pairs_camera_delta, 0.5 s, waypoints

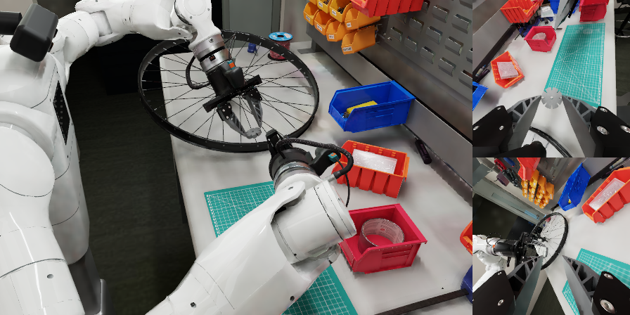R 92 -10 795, 2 -34 94, 51 81 28, 32. L 33 -68 937, 46 88 15, -83 48 -28, 37. Camera 653, 0 -80 -60

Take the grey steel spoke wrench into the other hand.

R: position x=-4 y=-30 z=+36 rotation rx=+2.9 ry=-4.6 rz=+0.2 grip=-2 | L: position x=+27 y=-13 z=-26 rotation rx=-3.1 ry=+0.1 rz=-7.4 grip=-37
